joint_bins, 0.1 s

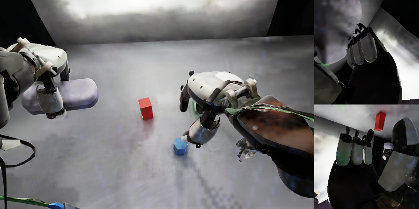R joints -33 -69 38 75 56 -113, 379 -13 101, 0 53 -84, -100 -3 -1, 53, tips 16 106 82, 17 28 89, 22 76 16, 40 75 8, 57 72 -1. L joints 27 -48 48 -98 -45 154, 440 270 119, 3 -37 -93, 99 10 -1, 65, tips 31 -114 76, 33 -21 79, 18 -74 12, 32 -73 -2, 46 -74 -15. Camera 162 31 483, 57 4 -82, -1 -100 -5

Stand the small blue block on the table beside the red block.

125 124 128 128 135 128 160 128 128 128 128 128 128 128 128 128 128 128 128 128 128 128 128 128 128 128 128 128 60 128 128 128 128 128 128 128 128 128 128 128 128 128 128 128
